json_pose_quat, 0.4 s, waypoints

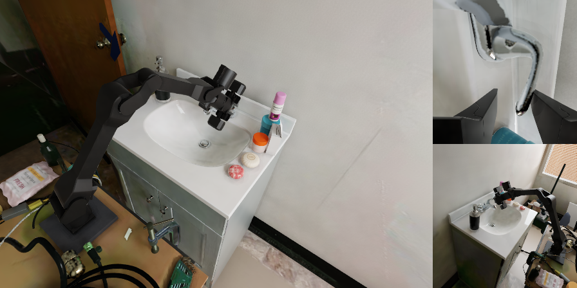R 605 -107 66, 76 -9 -64, 63 -8 77, 29. Camera -51 -436 574, 62 37 -69, 58 -81 9
{"arm": {"position": [0.605, -0.107, 0.066], "rotation": [0.317, 0.677, 0.601, 0.283], "gripper": 0.029}}

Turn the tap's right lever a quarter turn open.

{"arm": {"position": [0.601, -0.100, 0.065], "rotation": [0.315, 0.672, 0.607, 0.285], "gripper": 0.030}}
